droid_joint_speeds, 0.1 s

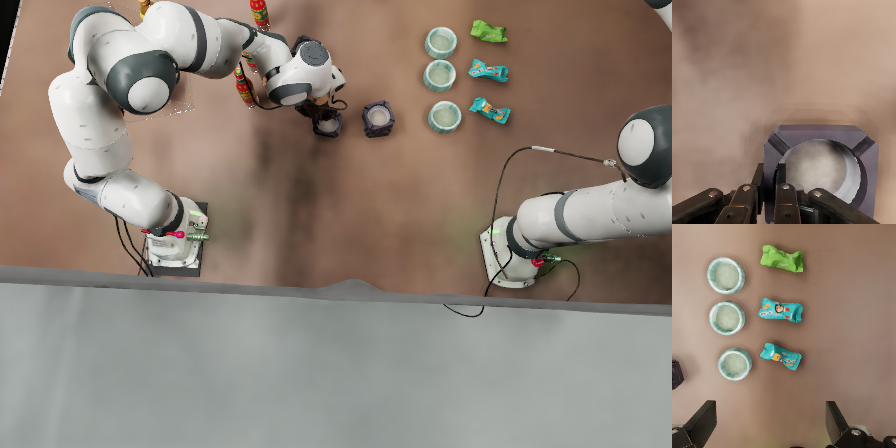R joints 5 -5 1 -97 0 89 4, 508 -464 444, -9 1 -100, 1 -100 -1, 88. L joints -25 26 -25 -126 22 146 -58, 348 110 29, -2 3 -100, -13 -99 -3, 12. Camera -202 12 1210, 18 1 -98, 6 -100 0

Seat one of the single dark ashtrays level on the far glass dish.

[0.00, 0.00, 0.00, 0.00, 0.00, 0.00, 0.00, 0.00, 0.01, 0.02, -0.01, 0.03, -0.04, -0.05, 0.03, 1.00]
